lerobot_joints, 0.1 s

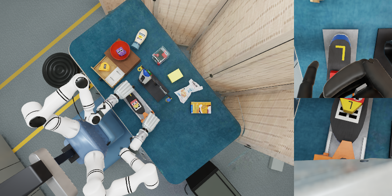R joints 66 -81 -2 -117 -20 79 -33, 378 -128 113, -10 46 -88, 98 20 -1, 18, tips -30 84 133, -35 117 132, -30 80 72, -46 83 66, -64 89 60. L joints -83 -98 -29 -113 -18 109 74, 383 102 158, 0 -17 -99, 100 2 -1, 90, tips 36 49 139, 37 154 135, 32 81 71, 49 85 65, 65 90 57. Camera 438 -59 1235, 2 3 -100, 78 -63 -1
{"right_j1.pos": 66.1, "right_j2.pos": -81.4, "right_j3.pos": -1.8, "right_j4.pos": -117.5, "right_j5.pos": -20.0, "right_j6.pos": 78.5, "right_j7.pos": -33.0, "right_grip.pos": 19, "right_thumb_x.pos": -30.1, "right_thumb_y.pos": 84.2, "right_thumb_z.pos": 132.7, "right_index_x.pos": -34.5, "right_index_y.pos": 117.5, "right_index_z.pos": 132.1, "right_middle_x.pos": -29.6, "right_middle_y.pos": 79.8, "right_middle_z.pos": 72.3, "right_ring_x.pos": -46.4, "right_ring_y.pos": 83.3, "right_ring_z.pos": 66.5, "right_little_x.pos": -63.8, "right_little_y.pos": 88.8, "right_little_z.pos": 60.0, "left_j1.pos": -83.2, "left_j2.pos": -98.3, "left_j3.pos": -29.5, "left_j4.pos": -113.3, "left_j5.pos": -17.6, "left_j6.pos": 109.1, "left_j7.pos": 74.1, "left_grip.pos": 94, "left_thumb_x.pos": 35.6, "left_thumb_y.pos": 49.5, "left_thumb_z.pos": 138.8, "left_index_x.pos": 37.4, "left_index_y.pos": 154.4, "left_index_z.pos": 135.0, "left_middle_x.pos": 32.0, "left_middle_y.pos": 80.8, "left_middle_z.pos": 71.4, "left_ring_x.pos": 49.1, "left_ring_y.pos": 85.4, "left_ring_z.pos": 65.0, "left_little_x.pos": 65.5, "left_little_y.pos": 90.3, "left_little_z.pos": 57.5}

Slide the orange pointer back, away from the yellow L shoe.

{"right_j1.pos": 65.2, "right_j2.pos": -80.2, "right_j3.pos": -2.7, "right_j4.pos": -117.5, "right_j5.pos": -21.5, "right_j6.pos": 77.8, "right_j7.pos": -32.3, "right_grip.pos": 0, "right_thumb_x.pos": -30.1, "right_thumb_y.pos": 84.1, "right_thumb_z.pos": 132.7, "right_index_x.pos": -34.5, "right_index_y.pos": 117.4, "right_index_z.pos": 132.0, "right_middle_x.pos": -29.5, "right_middle_y.pos": 79.8, "right_middle_z.pos": 72.2, "right_ring_x.pos": -46.4, "right_ring_y.pos": 83.3, "right_ring_z.pos": 66.5, "right_little_x.pos": -63.7, "right_little_y.pos": 88.8, "right_little_z.pos": 59.9, "left_j1.pos": -83.2, "left_j2.pos": -98.3, "left_j3.pos": -29.5, "left_j4.pos": -113.3, "left_j5.pos": -17.6, "left_j6.pos": 109.1, "left_j7.pos": 74.1, "left_grip.pos": 100, "left_thumb_x.pos": 35.6, "left_thumb_y.pos": 49.7, "left_thumb_z.pos": 138.8, "left_index_x.pos": 37.5, "left_index_y.pos": 154.2, "left_index_z.pos": 135.0, "left_middle_x.pos": 32.1, "left_middle_y.pos": 80.8, "left_middle_z.pos": 71.5, "left_ring_x.pos": 49.1, "left_ring_y.pos": 85.4, "left_ring_z.pos": 65.1, "left_little_x.pos": 65.5, "left_little_y.pos": 90.3, "left_little_z.pos": 57.4}
